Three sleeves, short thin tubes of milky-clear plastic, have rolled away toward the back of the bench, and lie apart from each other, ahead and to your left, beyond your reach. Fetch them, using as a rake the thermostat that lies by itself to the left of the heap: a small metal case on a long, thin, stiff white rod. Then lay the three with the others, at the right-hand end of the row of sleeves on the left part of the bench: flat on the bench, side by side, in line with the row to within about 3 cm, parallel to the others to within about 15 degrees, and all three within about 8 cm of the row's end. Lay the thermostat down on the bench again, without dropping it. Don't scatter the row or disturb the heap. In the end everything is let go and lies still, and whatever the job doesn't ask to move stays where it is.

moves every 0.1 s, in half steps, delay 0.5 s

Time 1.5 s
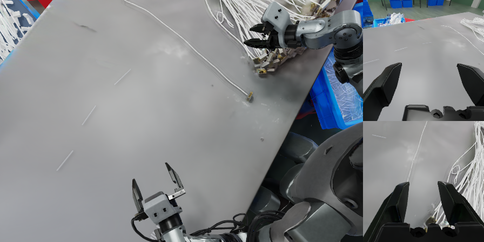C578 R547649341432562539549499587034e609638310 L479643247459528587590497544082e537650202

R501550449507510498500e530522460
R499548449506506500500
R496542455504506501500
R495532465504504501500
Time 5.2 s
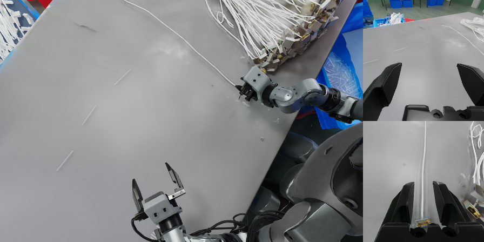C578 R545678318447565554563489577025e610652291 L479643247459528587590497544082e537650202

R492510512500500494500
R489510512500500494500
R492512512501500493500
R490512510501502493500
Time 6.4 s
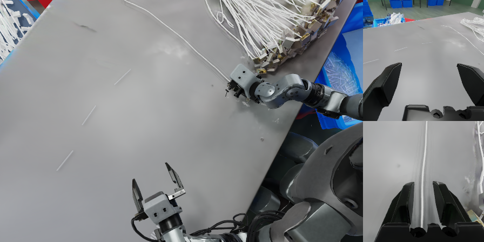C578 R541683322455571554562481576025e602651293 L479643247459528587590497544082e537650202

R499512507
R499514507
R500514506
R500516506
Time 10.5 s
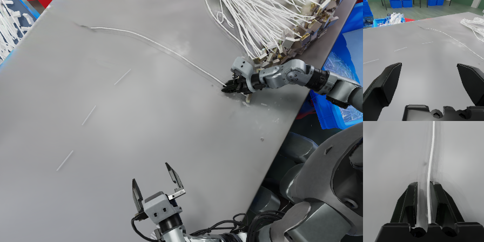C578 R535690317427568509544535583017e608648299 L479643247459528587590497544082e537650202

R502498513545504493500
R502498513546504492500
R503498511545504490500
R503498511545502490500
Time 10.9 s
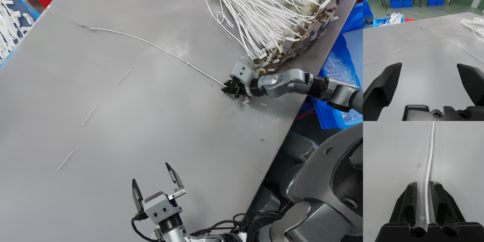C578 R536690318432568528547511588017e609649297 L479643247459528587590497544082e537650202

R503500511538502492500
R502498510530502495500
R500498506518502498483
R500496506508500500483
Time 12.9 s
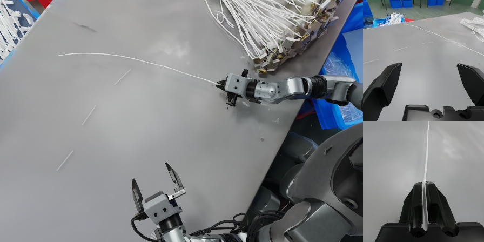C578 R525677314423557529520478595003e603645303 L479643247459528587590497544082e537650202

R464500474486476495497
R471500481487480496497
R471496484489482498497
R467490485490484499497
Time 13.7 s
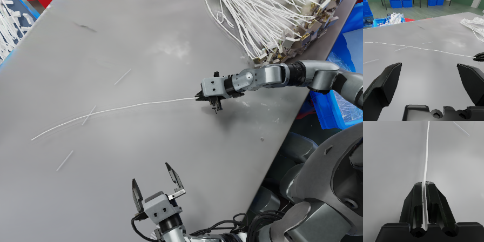C578 R509675302424564487480495598003e588637307 L479643247459528587590497544082e537650202

R480490495496492502497
R481490496494492500497
R484490496496494502497
R489490500
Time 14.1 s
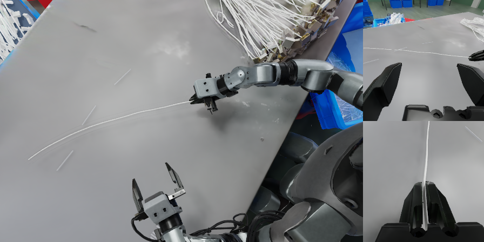C578 R505676300426564480473499596003e583635306 L479643247459528587590497544082e537650202

R493492502
R494490500
R494488500
R494488500
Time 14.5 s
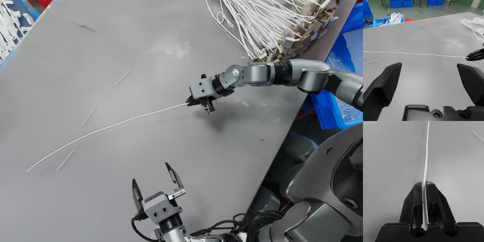C578 R503675298428564475468501595003e580633305 L479643247459528587590497544082e537650202

R496490502
R497494503
R497496503
R499496501
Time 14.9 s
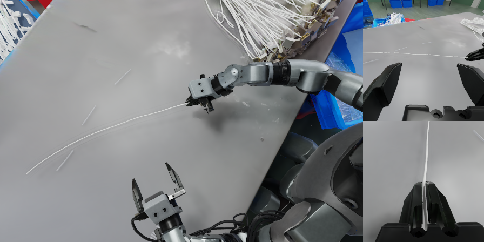C578 R503675298428564474467501594003e579633305 L479643247459528587590497544082e537650202

hold
hold
hold
hold
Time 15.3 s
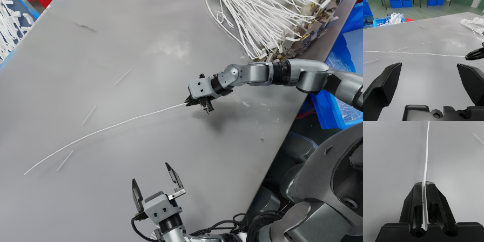C578 R502674298427564474467501594003e579633305 L479643247459528587590497544082e537650202

R496502519500496497497 L500500500500500500484
R493502537501492496497 L500500500500500500484
R494508536507494487497 L500500500500500500491
R502518521509496479497
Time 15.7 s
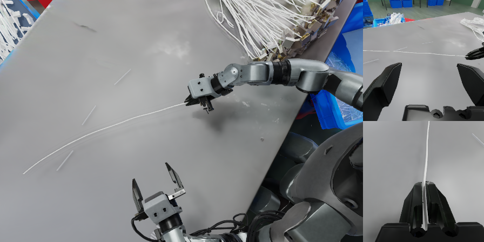C578 R502674298427563474467501594003e579633305 L479643247459528587590497544082e537650202

R509518503509498481497
R516518501507500487497
R522512485507498493497
R528508474505498494497
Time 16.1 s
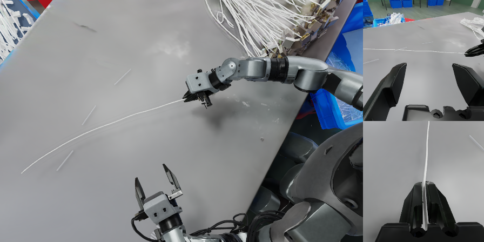C578 R500673303429565472465502594003e576630305 L479643247459528587590497544067e537650202

R530506476504488496497
R531506488503478494497
R533508503504474496497
R533508506506472497497
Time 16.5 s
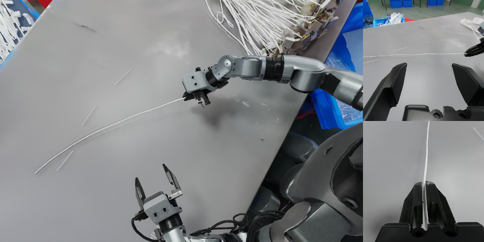C578 R502674302434571474464501593003e574628304 L479643247459528587590497544067e537650202

R535506503506474497497
R542508496506476497497
R550508484504480496497 L499504499491496495500
R556508476506482497497 L497506494484492491500
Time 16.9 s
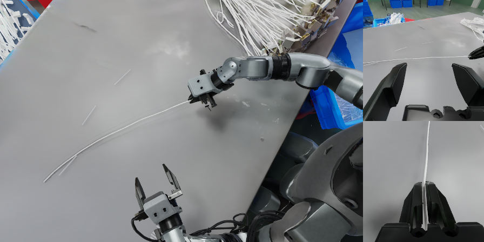C578 R506674300438572469456500590003e578629307 L479643247459528587590497544067e537650202

R561506461504488496497 L497508492476488485500
R568506451504494496497 L497510492473486482500
R560504454 L497510492477488484500
R557500449 L497514492475488482500
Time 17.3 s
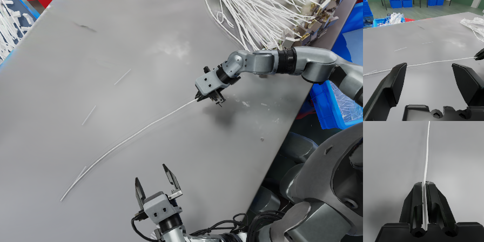C578 R513674301443573464445498583003e583628311 L479644247459529586590496544067e536649201

R558498453 L495514490473486482500
R554498460501500499497 L495510490476488485500
R555498459 L498514487475486482500
R560498457503500500497 L497514486474486481500
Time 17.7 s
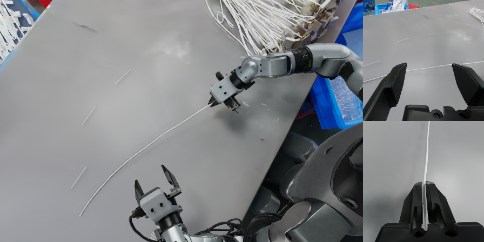C578 R523675296446575463441496581003e591629314 L479644246457543579587496550067e533646200

R558500462 L494512486474486484500
R555500459503500497497 L506514497475490477500
R554500460 L508516497475486474500
R551502466503500497497 L504518490474480472500
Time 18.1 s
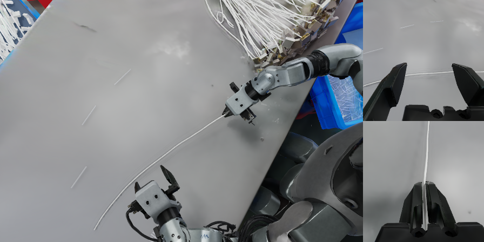C578 R533675289447576463440497580003e599631315 L478646245457558569583495555067e527641200

R543502472 L501528482475474474500
R528504482503502497497 L491538469484466482500
R521506489503502494497 L487548458491460492500
R497506506499502499497 L477546454500454503500e527520471
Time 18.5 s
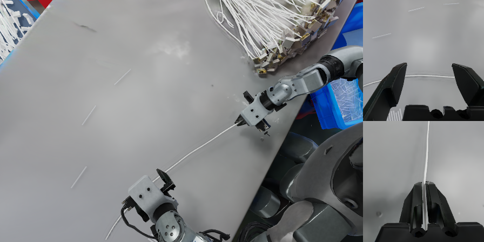C578 R542674281447577464440495580003e605633314 L476648241456573552577500564067e523631197

R478506520494500503497 L469536454507454513500e532526469
R454506537493500507497 L459520459511454521500
R439504544493502507497 L458518460512456522500
R456506532 L465506467508466518500
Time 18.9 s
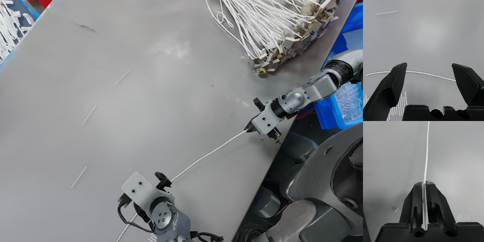C578 R548674277446577466440493580003e608634313 L475656236459586531563502578067e521625196

R460508539496508502497 L466502466505468518500
R458508548499514501497 L468508464503468517500
R451506555499518501497 L471514461503468514500
R458504559499530501497 L466520454503462517500
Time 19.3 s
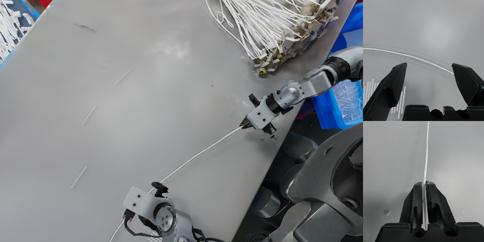C578 R541673282444575464440494580003e606632314 L473666228450584521541502591067e526631193

R467504565499540501497 L463526446505456518500
R472504564500546500497 L464534439505452518500
R478506559499542499497 L464530442503456517500
R486506547499532499497 L472520454502466513500
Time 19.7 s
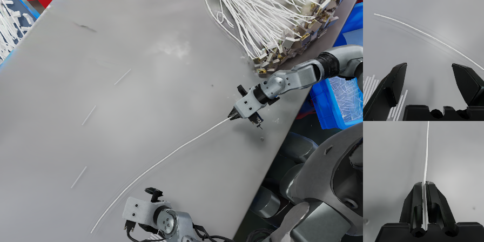C578 R533674289441573466445495583003e603632314 L469671223442580513525503597067e529637193

R488506541499530499497 L479512467499476510500
R490506537500526497497 L487508479499484507500
R490506534499524499497 L490506482499488504500
R494506530500520497497 L491504486499490504500
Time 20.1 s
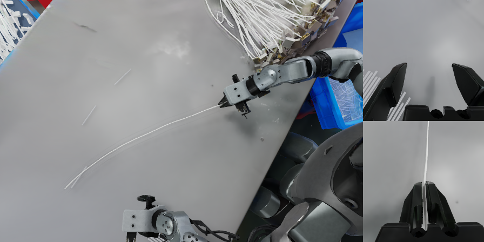C578 R527673299434573480465494594003e600634313 L465677215434575499499500600067e533642194

R494504524500518500497 L493504487499492504500
R495506520499516499497 L494500492500494503500
R495504520500514500497 L494496495
R496506519500514497497 L496496496
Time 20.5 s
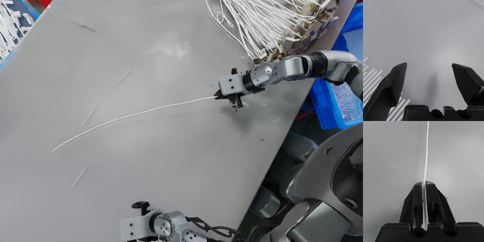C578 R525674305432573490480494598003e598635312 L462680211432573492488500599067e534644196

R493504519500512500497 L496496496
R496502513499508499497 L494494497
R500502508 L496494496
L497494497
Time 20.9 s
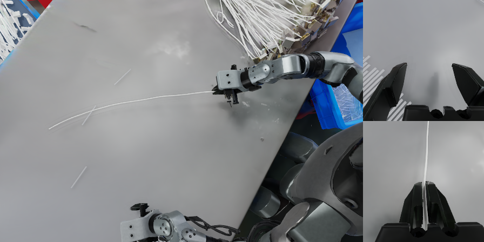C578 R524674308432573496488495599003e597636311 L462681210432572490485500599067e534645196

R501504501 L497496497
R501504501 L497496497
R501504501 L497496497
L499496499
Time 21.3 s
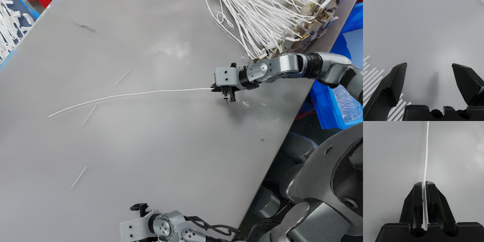C578 R523674311432573499493495600003e596636311 L462681210432573490485500599067e534645197

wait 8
R488500483501492501497
R475500465501484501497
R463502446503474500497
R459504436501468499497
R457506435503464497497
R459508436503464497497
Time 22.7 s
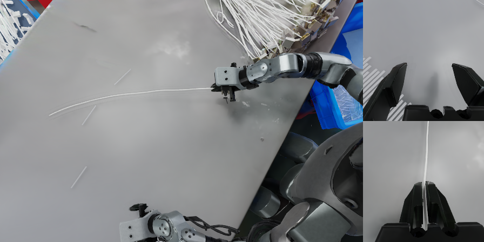C578 R523674310432573499493495600003e595636311 L461681209431572489484500599067e534645197

R473512453507474487497
R486514474511484477497
R501512490512494478497
R510512495508498486497
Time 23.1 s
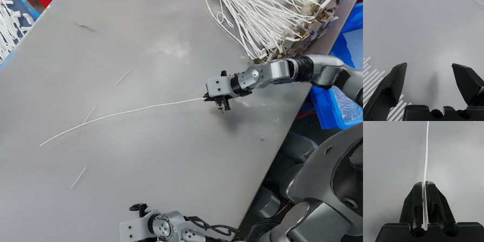C578 R515674299432572486476496597003e588634309 L461681209431572489484500599067e534645197

R521510487505500491497
R529508475504500493497
R536506471504494493497
R537502472503486494497
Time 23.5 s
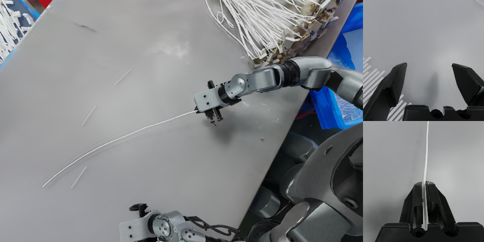C578 R510674292440578480463495593003e580632306 L461681209431572489484500599067e534645197

R538500481504482496497
R539502482503480497497
R543502483503480494497
R543502480501480496497
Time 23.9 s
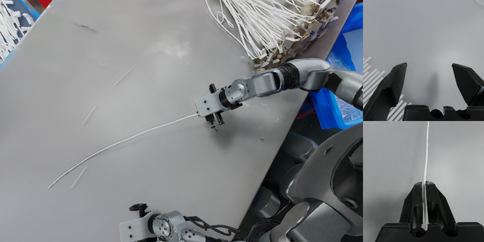C578 R514675289443580483463493593003e580632306 L461681209431572489484500599067e534645197

R545504479501480496497
R546504480503482497497
R547504479504482496497
R549502477503482494497
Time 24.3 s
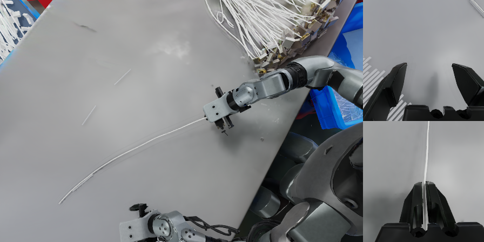C578 R520675287445581479454492588003e583632308 L461681209431572489484500599067e534645197

R553504479503484494497
R556506479503486494497
R553504479503488494497
R549504480504490496497
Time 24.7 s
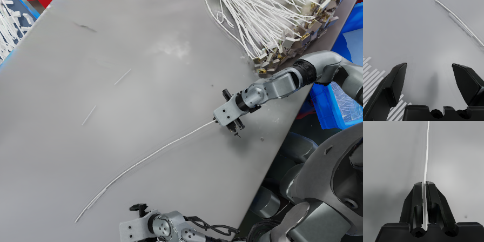C578 R527675284448582475445491583003e588632311 L461681209431572489484500599067e534645197

R539504485504492496497
R534504488504494496497
R522504494503496497497
R517504497503498494497
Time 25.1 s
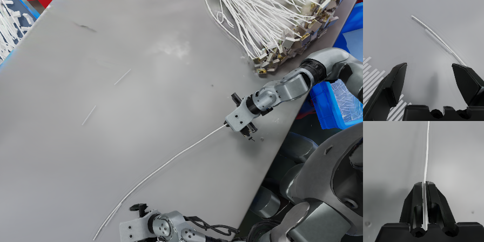C578 R535675281452583473439490578003e592632312 L461681209431572489484500599067e534645197

R497502506499502501497
R485502510495504506497
R457500522492510509497
R436498530493516510497
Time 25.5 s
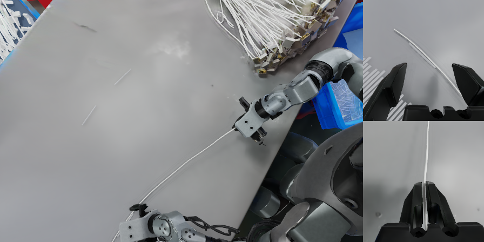C578 R540675279453584472435489576003e594632313 L461681209431572489484500599067e534645197

R453502524496512504497
R469502539497522503497
R475498559500532503497
R478498573501542501497
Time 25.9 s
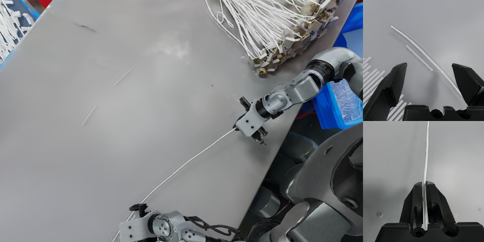C578 R537674280451582471438490577003e594632313 L461681209431572489484500599067e534645197

R485500574500544500497
R487500575499544499497 L497500489
R488500571499540499497 L495500479
R492500550500528497497 L497502480
